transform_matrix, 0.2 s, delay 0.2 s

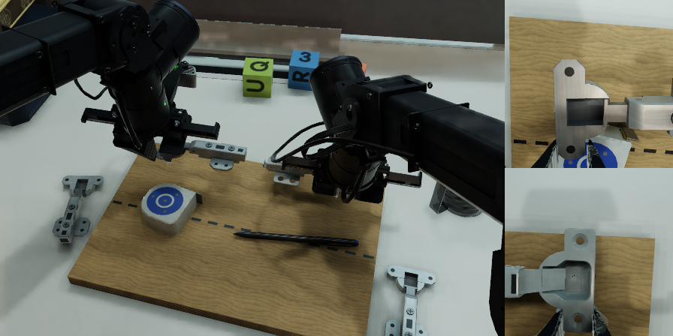R 463 -132 56, 39 -2 -92, -8 -100 -1, 18. L 463 122 95, 26 0 -97, -7 -100 -2, 18. Camera -29 -67 613, 68 9 -73, 13 -99 0
right matrix: 0.917 -0.083 0.391 0.463 -0.082 -0.996 -0.020 -0.132 0.391 -0.014 -0.920 0.056; gripper: 0.018
left matrix: 0.964 -0.065 0.256 0.463 -0.068 -0.998 0.002 0.122 0.255 -0.020 -0.967 0.095; gripper: 0.018

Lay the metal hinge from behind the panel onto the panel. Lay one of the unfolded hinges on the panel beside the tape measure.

right matrix: 0.902 -0.125 0.412 0.462 -0.118 -0.992 -0.041 -0.136 0.414 -0.012 -0.910 0.031; gripper: 0.000
left matrix: 0.957 -0.135 0.258 0.500 -0.131 -0.991 -0.033 0.139 0.260 -0.002 -0.966 0.041; gripper: 0.000
